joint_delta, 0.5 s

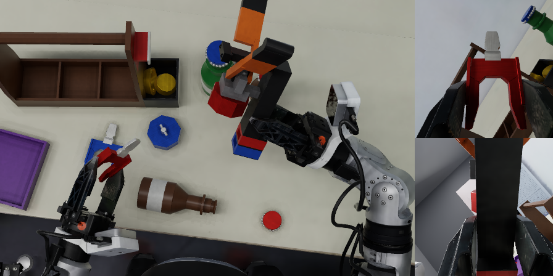R joints -35 -28 -5 1 84 52 44, 296 -37 269, 20 88 43, 76 14 -63, 29. L joints 31 30 2 -34 38 -17 14, 229 163 157, 95 -24 18, 3 -52 -85, 47. Camera 80 3 967, 25 3 -97, 11 -99 0

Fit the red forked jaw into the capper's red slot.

R494498506495503490505471 L256646532608734355640456
